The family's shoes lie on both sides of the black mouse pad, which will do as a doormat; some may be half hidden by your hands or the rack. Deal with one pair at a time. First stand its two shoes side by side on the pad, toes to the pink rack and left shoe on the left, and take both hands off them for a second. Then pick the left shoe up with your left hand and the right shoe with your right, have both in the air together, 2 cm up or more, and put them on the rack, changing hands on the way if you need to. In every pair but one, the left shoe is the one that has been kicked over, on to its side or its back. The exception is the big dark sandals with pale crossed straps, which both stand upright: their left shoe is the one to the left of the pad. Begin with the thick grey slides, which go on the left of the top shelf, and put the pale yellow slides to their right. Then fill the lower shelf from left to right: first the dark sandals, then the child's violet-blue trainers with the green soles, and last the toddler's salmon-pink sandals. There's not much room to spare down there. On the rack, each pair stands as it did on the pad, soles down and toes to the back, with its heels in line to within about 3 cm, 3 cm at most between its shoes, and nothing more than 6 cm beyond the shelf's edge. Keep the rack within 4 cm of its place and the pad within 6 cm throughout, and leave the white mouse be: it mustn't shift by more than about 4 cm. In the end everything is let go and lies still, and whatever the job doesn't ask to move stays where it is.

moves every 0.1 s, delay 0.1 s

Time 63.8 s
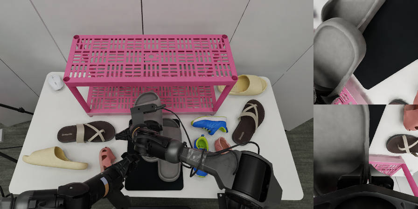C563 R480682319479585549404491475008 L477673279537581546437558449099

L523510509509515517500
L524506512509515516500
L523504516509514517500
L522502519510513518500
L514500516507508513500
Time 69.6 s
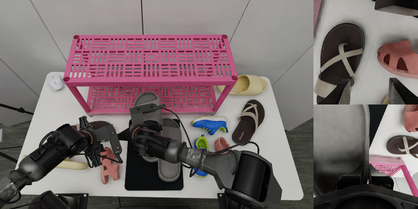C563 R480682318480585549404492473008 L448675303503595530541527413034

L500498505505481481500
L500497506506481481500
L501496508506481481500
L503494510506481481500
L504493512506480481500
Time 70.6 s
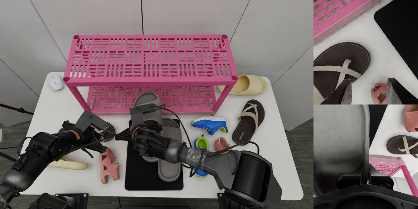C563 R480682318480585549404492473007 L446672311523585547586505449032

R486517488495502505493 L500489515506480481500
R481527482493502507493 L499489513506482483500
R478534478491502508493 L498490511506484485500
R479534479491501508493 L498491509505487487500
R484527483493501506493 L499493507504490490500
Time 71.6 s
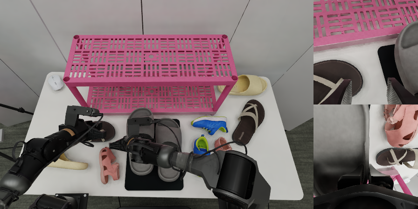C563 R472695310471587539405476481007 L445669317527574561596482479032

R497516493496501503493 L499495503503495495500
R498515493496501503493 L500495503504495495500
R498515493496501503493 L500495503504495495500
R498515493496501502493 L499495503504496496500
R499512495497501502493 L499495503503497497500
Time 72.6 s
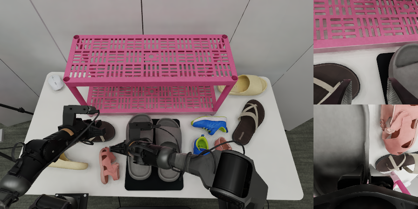C563 R471700307467588534406471484007 L445668319527572564596476485032

R500506498
R500504499
hold
hold
hold
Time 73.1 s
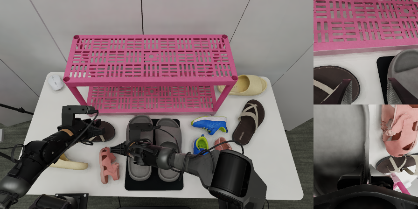C563 R471701306467588534406470485007 L444667319527570566596476486032

hold
R498507499500501497493
R497513499499502494493
R498515501500502495493
R499513501501501496493
R499510501
R498508502
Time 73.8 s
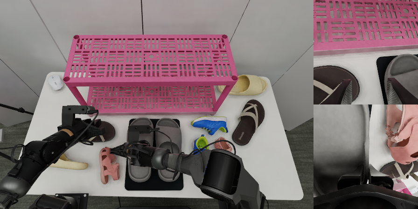C563 R471708306472590533404474488007 L444667319527570566596476486032

R497503502
R497499502
R497497501
R497497501
R498498501
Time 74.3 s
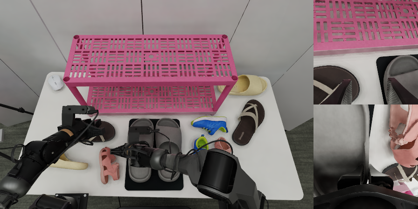C563 R471710306473590533404475488007 L444667319527570566596475486032

R498498501
R498498501501499500523
R498498501500499500523
R498499501500499500515
hold
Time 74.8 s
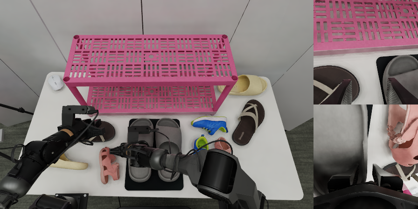C563 R470709306472590534404475487028 L444667319527570566596475486032

R502502500
R502502499
R502501499
R502501500
R502501500
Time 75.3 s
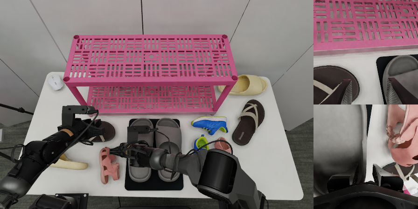C563 R470709306472590534404475486029 L444667319527570566596475486032

R505491496
R508481492
R511468482498500501500
R512460473497498502500
R506470463494496505500
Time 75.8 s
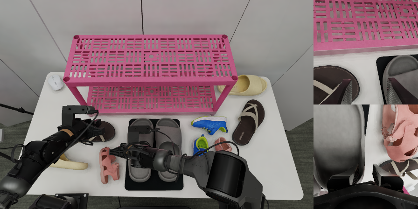C563 R471700302469589532405472486029 L444667319527570566596475486032

R499484458492494508500
R495494461492493509500
R490499460492493512500
R487500459492493513500
R486501460493493514500
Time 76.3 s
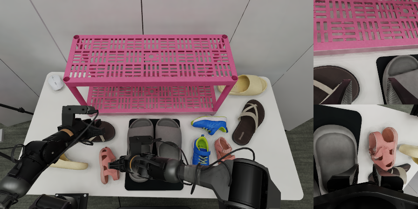C563 R470698286457588519410460482029 L444667319527570566596475486032

R486502460495494514500
R486504460496496516500
R486505459497496516500
R488502467499498516496
R494502482502502513500
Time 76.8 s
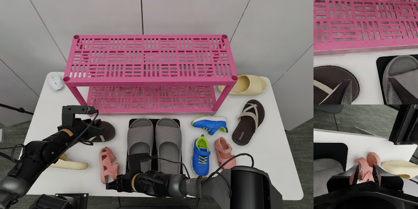C563 R465700271441580510420444478028 L444667319527570566596475486032

R500505490507505513500
R514505507512509510500
R525503520515512508500
R522501521513509505500
R525497523513511504500
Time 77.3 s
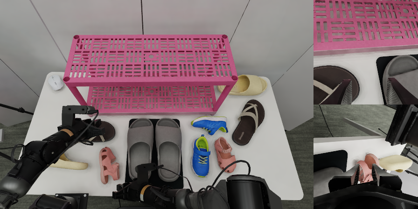C563 R469703269432569524427435478025 L444667319527570566596475486032

R528494524514512503500
R524494519512510502500
R528494519512512500500
R532493519514513499500
R540491519516516496500
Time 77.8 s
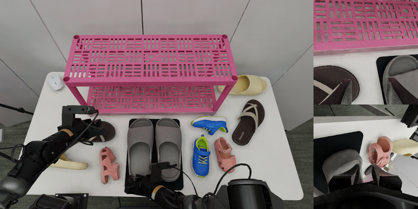C563 R479702277436563545424439478025 L444667319527570566596475486032

R543490520516518495500
R544488518516518494500
R546487517515519493500
R532489512511513495500
R529490512510512495500
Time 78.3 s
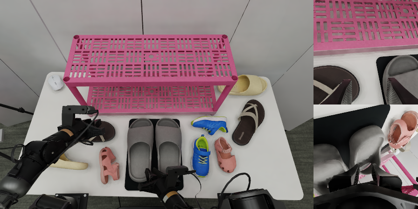C563 R497699284457555572414450487025 L444667319527570566596475486032

R528491511509511495500
R528491511509511494500
R522495514508509495500
R516499516506506496500
R510501515505504497500
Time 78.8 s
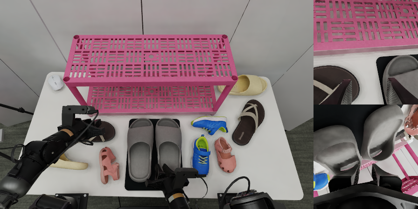C563 R504696287469550581411455493025 L444667319527570566596475486032

R509503514504503497500
R507502513504503497500
R506502512504503498500
R506501512504502498500
R505501512504502498500
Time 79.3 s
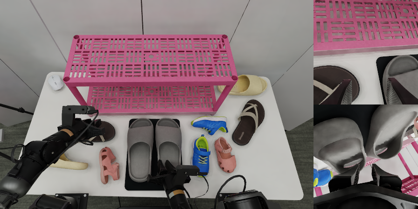C563 R506698291474549583409458496025 L444667319527570566596475486032

R504500510503502499500
R503500507
R502499504
R501499503
R501499504
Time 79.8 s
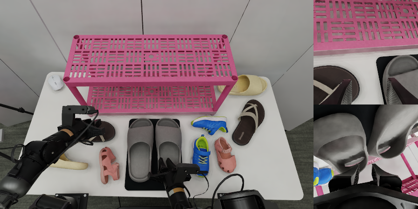C563 R507698293476548584409460497025 L444667319527570566596475486032

R501498504
R501498503
hold
hold
hold
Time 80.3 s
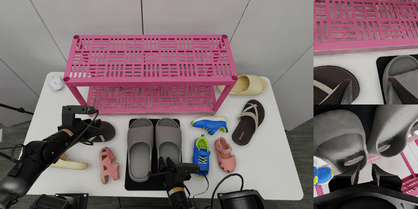C563 R507698293476547585409459496025 L444667319527570566596475486032

hold
R497507512
R493514524 L501500500
R490518531
R486519530
R485517525498498502500
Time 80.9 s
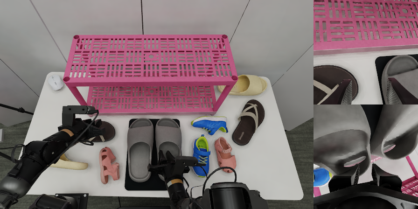C563 R507702303478545586408461497025 L445667319528570566596475486032

R486515520498498502500
R488511515498498502500
R490509512
R492506506
R494504502
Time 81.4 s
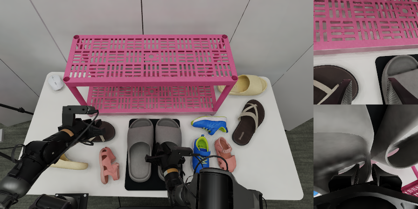C563 R504706310476545586408460495025 L445667319528570566596475486032

R495503499
R496503499
R496503498
R495502498
R496502498499500500474
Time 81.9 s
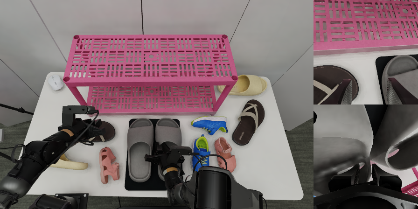C563 R503707311475546585409460495025 L445667319528570566596475486032

R498501499499500500474
R501501499499500499489
R501502499499501500490
R501502499499501500490
R501501499499500500491
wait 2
R501488499
R501475499
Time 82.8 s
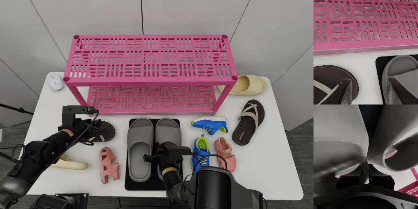C563 R502707311475546585409459495009 L445667319528570566596475486032

R500462499501500500491
R501452500504499501491
R501450502506498501491
R499449499507496503491
R497449496508494505491
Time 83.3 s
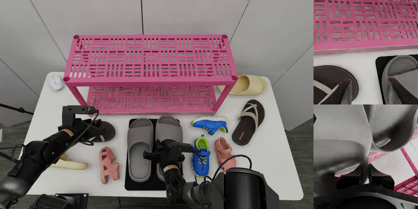C563 R502694310474548584410457497009 L445667319528570566596475486032

R496448493508493506491
R497458495508494505491
R496458495508494506491
R495455493509493507491
R493449492510492509491
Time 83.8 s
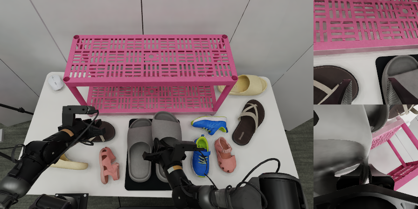C563 R500679307463542583415449488009 L445667319528570566596475486032

R494457494510493507491
R492456494510493507491
R491452493511492508491
R490446492511491510491
R491454494510493508491
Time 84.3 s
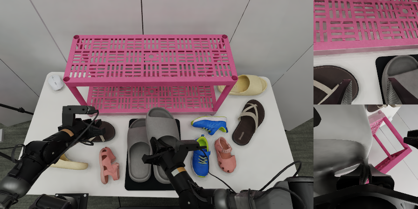C563 R497664303450531581424440476009 L445667319528570566596475486032

R489453496510493508491
R486448497510493509491
R483442497510492510491
R487450499510494508491
R486452506509494507491
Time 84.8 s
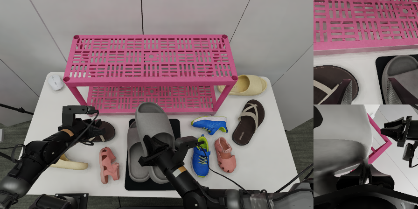C563 R491652300440522577432435466009 L445667319528570566596475486032

R485451513509495508491
R482446516509494508491
R486453512509495507491
R487456518508495507491
R486457524508495506491
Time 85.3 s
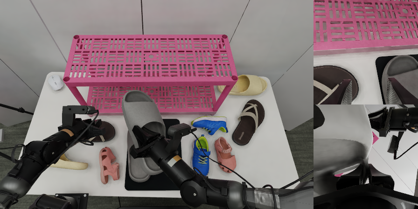C563 R483639305432514572441432457009 L445667319528570566596475486032

R483455530507494506491
R486464523507496505491
R487468525506496503491 L504506499501501498500
R487469531506496502491 L509512498501501496500
R487466537506496502491 L513517496501501495500
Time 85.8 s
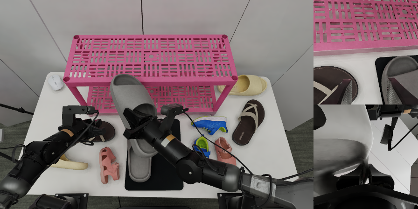C563 R477630314426511567447430453009 L445668319528569566596474486032

R491469528506497502491 L511515497500500496500
R493470529506498501491 L514519496500500496500
R493471534505499499491 L518524494501500495500
R493469539505499499491 L521528492501499494500
R494469542505501497491 L523527489501498494500
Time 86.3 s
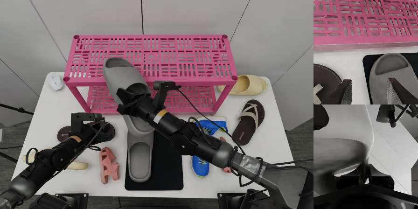C563 R472625327423513563448431450009 L452674317534565568593468484032

R495470543505502496491 L525525487502497494500
R496470541505503495491 L524523487501496494500
R497472542505506494491 L522520486501495495500
R497474543505509492491 L522517484500494497500
R498476543504511492491 L520516483500494498500
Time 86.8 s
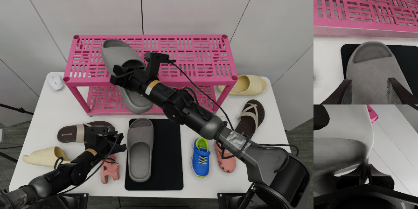C563 R469621344427522564439435453009 L464683311538560570591461483032

R499479543505514491491 L520515480500493499500
R499481541506515490491 L522515477500493500500
R500483533506513492491 L519513479500493500500
R500485528506512493491 L521511480501491499500
R498486522506510494491 L524510480501492499500
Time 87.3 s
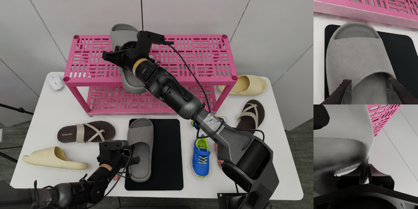C563 R469621362446534577421447469009 L474688302534559573591460489032

R498486519506509495491 L524510480501492499500
R499485516507507496491 L519509483501493499500
R500485513507506496491 L515511493501494500500
R501483509507505497491 L511512501501495500500
R501483507507504498491 L509512504500497500500
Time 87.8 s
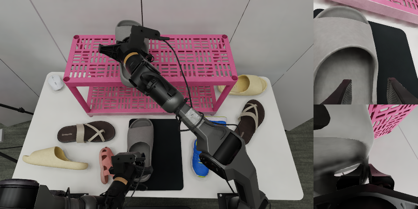C563 R468624370460538583413454480009 L484692295529557577591460496032

R501482505507503499491 L508511504
R500481504507502499491 L508509504501499500500
R500481503507502500491 L507508505
R500481503507501499491 L506507505
R501481503508501499491 L506506505
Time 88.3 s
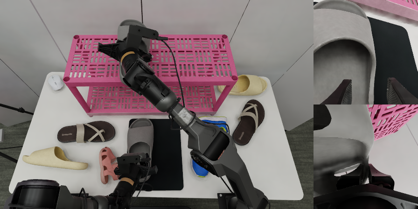C563 R469625373467539586411458485009 L487696296528557578591459497032

R501481503508501499491 L506506505500498500500
R500480502507500500491 L504505504
R500479500507499501491 L502503504
R500478499507499501491 L499502503
R499478499507498501491 L499501503
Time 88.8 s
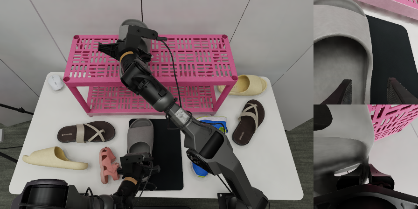C563 R469626374470539587410459487009 L489698297527557578591459498032

R499476498507498501491 L499501502
R499478498506498501491 L499501502
R499483498505498501491 L500501502
R499489499503499501491
R500494500
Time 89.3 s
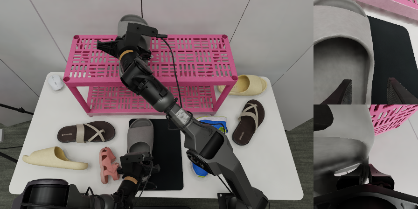C563 R469622374468535588410460484009 L489698297526557578591459499032

R500498500
hold
R500503500
R500505500
R500505500
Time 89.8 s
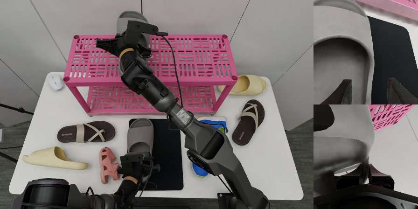C563 R469619374468533589410459482009 L489698297526557578591459499032

R500505500
R500505500
R500504500
R500503500
hold
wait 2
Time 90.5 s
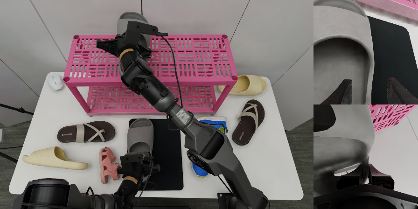C563 R469620374468534589410460483009 L489698297526557578591459499032

R499501501 L504506509501501500500
R500502501 L508513518
L510516523
L511517523
R501495500 L510515519
R501494500 L508513516
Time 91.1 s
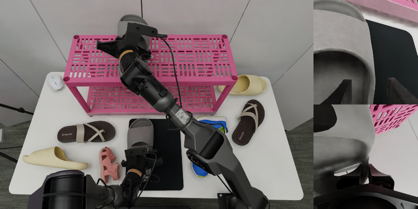C563 R469622374469535588410460484009 L491703305526555579592460497032

R501494500 L506511512
R501495500 L505510509
R501495500 L503507504
R501495500 L502505500
R500496500 L501504498
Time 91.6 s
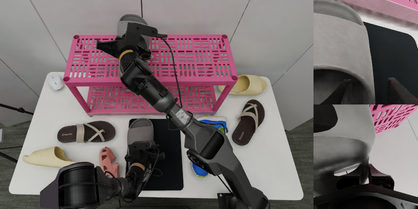C563 R468622374468535588410459484009 L494706310527555579592460497032

R500498500 L500503498
L500503498
L500503498
L500502498498501500468
L500502499499501500468
